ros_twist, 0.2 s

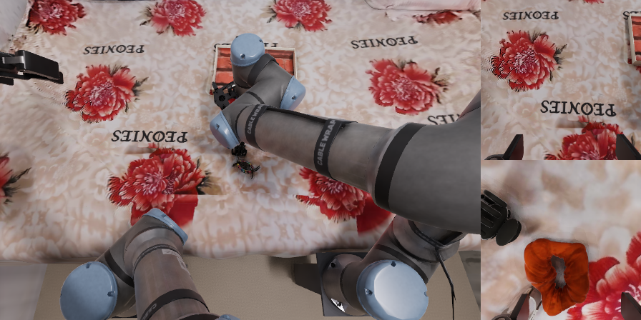R 517 -29 73, 10 -4 -99, 91 42 8, 87. L 370 374 419, 47 2 -88, 2 -100 -1, 88. Camera 60 1 763, 39 0 -92, -1 -100 0

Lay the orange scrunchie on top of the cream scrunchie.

right_twist: {linear: {x: -0.008, y: -0.002, z: -0.001}, angular: {x: -0.01, y: 0.00, z: 0.08}}
right_gripper: {position: 0.087}
left_twist: {linear: {x: 0.000, y: 0.000, z: 0.000}, angular: {x: 0.00, y: 0.00, z: 0.00}}
left_gripper: {position: 0.088}
